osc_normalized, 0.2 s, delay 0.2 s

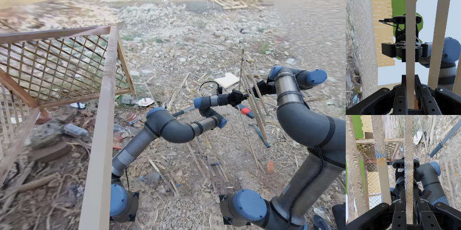R 579 -427 366, 7 96 -27, -1 -27 -96, 14. L 536 -408 362, -7 -96 27, 1 27 96, 14. Camera -102 22 920, 65 3 -76, 3 -100 -1

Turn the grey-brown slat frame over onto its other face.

[0.000, 0.000, 0.000, 0.000, 0.000, 0.000, 0.37, 0.000, 0.000, 0.000, 0.000, 0.000, 0.000, 0.99]
